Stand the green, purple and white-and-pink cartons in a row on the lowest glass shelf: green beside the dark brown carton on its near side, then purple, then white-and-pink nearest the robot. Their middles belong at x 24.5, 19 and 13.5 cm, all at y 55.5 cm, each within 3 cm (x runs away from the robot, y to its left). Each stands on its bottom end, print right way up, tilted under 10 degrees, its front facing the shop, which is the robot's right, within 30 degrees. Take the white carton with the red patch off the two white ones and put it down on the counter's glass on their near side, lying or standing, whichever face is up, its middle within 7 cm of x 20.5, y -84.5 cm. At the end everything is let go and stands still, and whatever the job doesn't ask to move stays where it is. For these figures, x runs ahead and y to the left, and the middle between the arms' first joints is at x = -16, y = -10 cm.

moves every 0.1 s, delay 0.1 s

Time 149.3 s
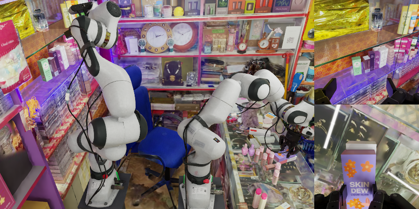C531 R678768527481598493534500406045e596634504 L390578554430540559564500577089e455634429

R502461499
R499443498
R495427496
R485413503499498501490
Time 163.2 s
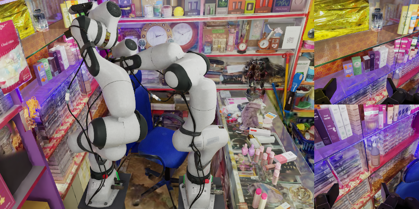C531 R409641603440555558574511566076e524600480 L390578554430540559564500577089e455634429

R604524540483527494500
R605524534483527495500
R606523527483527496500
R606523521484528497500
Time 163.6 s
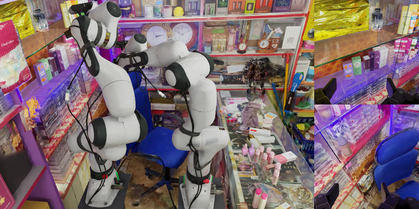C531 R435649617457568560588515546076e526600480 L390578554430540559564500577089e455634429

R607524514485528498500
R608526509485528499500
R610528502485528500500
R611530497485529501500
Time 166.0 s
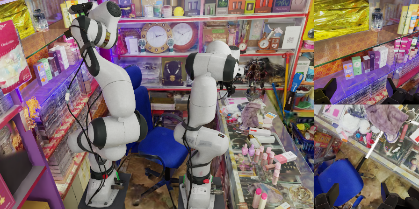C531 R606704609502597524539521410076e551603493 L390578554430540559564500577089e455634429

R587528468491533509500
R586527465491533509500
R582527460490534507500
R580528455489535506500
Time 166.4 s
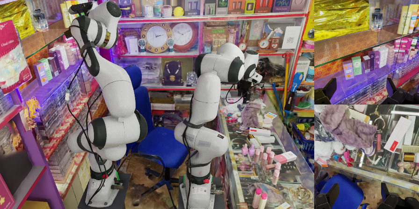C531 R632713600502599516509516402076e561608500 L390578554430540559564500577089e455634429

R573539455488534505500
R568549455488532504500
R554562463489526503500
R541571470490520502500
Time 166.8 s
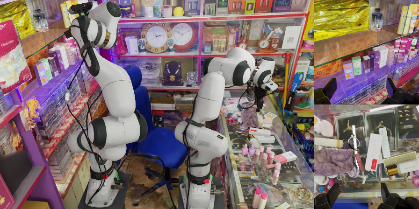C531 R653725588501600507479507402076e571616507 L390578554430540559564500577089e455634429

R526567480493514501500
R517560489496510500500
R511543493498507499500
R508529494499506500500
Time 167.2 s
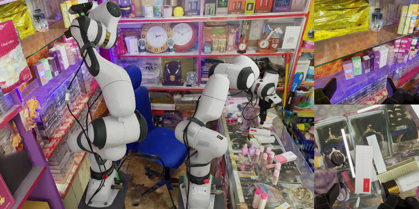C531 R660747583500600500470500405076e579625514 L390578554430540559564500577089e455634429

R506512495500506500500
R505501495500506500500
R504495495501506500500
R504494495501506500500
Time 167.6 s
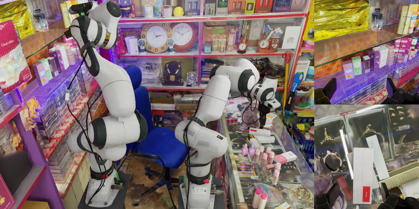C531 R661754583500600499469499405076e581629517 L390578554430540559564500577089e455634429

R503495494501506500500
R503495494500506500500
R502495493500506500500
R502495493500506500500
R502495493500506501500
R502495493500505501500
R502496493500505501500
R502496493500505501500
R502496493500505501500
R502496493500505501500
R502496493500505501500
R501496493500505501500
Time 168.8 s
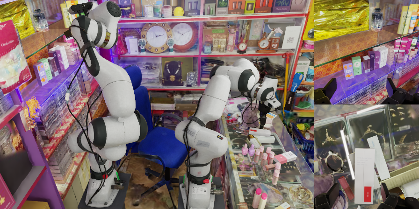C531 R662753583500600499468500405076e581629517 L390578554430540559564500577089e455634429

R500496494500504501500
R499496495
R497497497
R497497497
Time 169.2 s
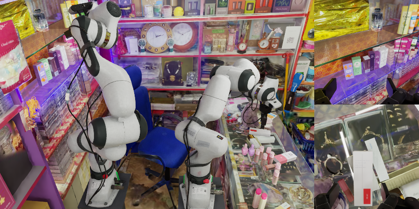C531 R663753582501600499466500406076e581629517 L390578554430540559564500577089e455634429

R497497498
R495508498
R494520498500500501500
R494531498
R495540498
R496539500
R497533501
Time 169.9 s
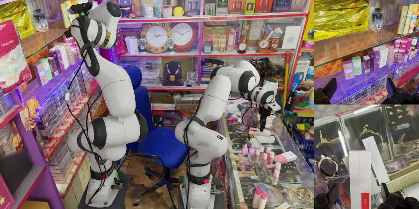C531 R662760582500600498465498406076e582632518 L390578554430540559564500577089e455634429

R498520501
R499509502
R499501503
R500499504
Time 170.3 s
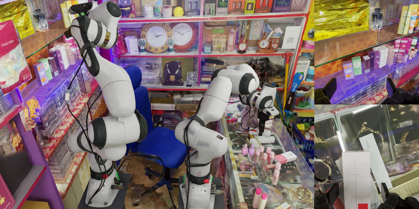C531 R661767581500600498465498406076e583635520 L390578554430540559564500577089e455634429

R499499503
R499499503
R499500502
R499500502
R499500502
R499500502
R499500502
R499500502
hold
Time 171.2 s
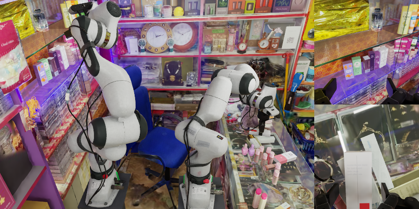C531 R661767582500600499465499406076e583635520 L390578554430540559564500577089e455634429

hold
hold
hold
R498500499501499500460
